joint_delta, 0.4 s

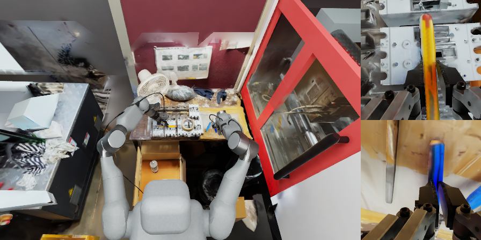R joints 54 65 -135 63 -44 31 5, 701 -348 29, 42 0 -91, -23 97 -10, 9. L joints -43 -78 106 -43 -78 6 67, 660 27 111, 1 -50 -87, -100 0 -1, 14. Camera -83 -27 1283, 56 -3 -83, -2 -100 3

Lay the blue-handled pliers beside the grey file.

R497500495504499502500528 L500501499500501500500524
